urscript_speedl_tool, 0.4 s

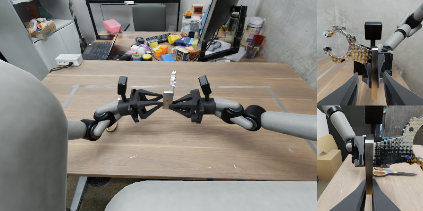R 44 372 360, -100 0 1, 1 -1 100, 8. L 2 351 365, 97 -26 1, 1 -1 -100, 33. Base. Camera 535, 0 72 70, 100 0 0

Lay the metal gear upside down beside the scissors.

speedl(in_tool([0.000, 0.000, 0.000, 0.00, 0.00, 0.00]), a=5) # right
rq_move(255) # right
speedl(in_tool([0.001, 0.000, 0.031, 0.00, 0.00, 0.00]), a=5) # left
rq_move(161) # left
set_base([0.000, 0.000, 0.000])
